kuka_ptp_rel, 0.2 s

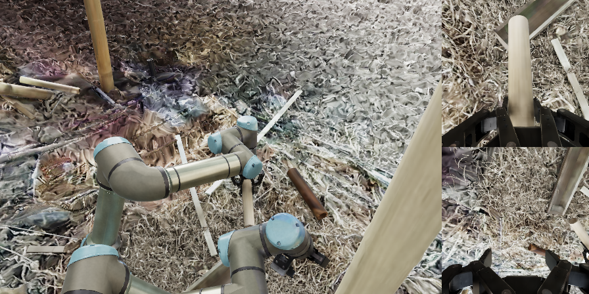R joints 44 -128 110 -96 -70 -41, 373 -259 413, 50 -1 -86, 0 100 -1, 88. L joints 74 -70 85 -100 -102 -56, 597 117 176, -15 -17 -97, -66 75 -3, 42. Camera -211 -458 1352, 54 48 -69, 66 -75 0

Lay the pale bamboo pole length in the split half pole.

L: PTP_REL {A1 -7.84, A2 -5.12, A3 8.46, A4 -0.63, A5 -0.07, A6 4.90}
L: GRIP(1.3)
